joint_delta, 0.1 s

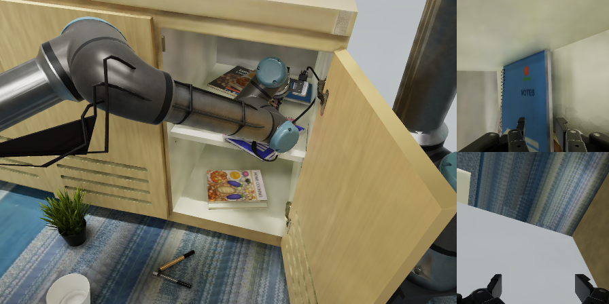R joints 15 -99 91 -91 -64 -71, 364 -852 870, 47 -2 -88, 2 100 -1, 88. L joints 22 -19 46 -164 -58 243, 624 -332 485, 72 -37 -59, -52 27 -81, 40. Camera -326 -4 1006, 77 -13 -63, -11 -99 6

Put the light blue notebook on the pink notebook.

L498509493501502497499
